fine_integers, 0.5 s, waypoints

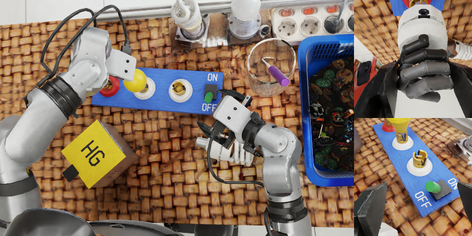R 278 -131 101, 47 76 -45, 85 -53 -1, 73. L 350 130 159, 3 48 -88, -99 11 2, 52. Camera 145 -202 853, 15 19 -97, 4 -98 -18
27848,-13062,10120,-20264,-11111,-12373,7315,35034,12999,15917,-18224,20510,4914,5249

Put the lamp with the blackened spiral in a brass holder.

27848,-13055,10135,-20260,-11116,-12372,7166,33994,12269,18401,-16089,21686,4506,3958
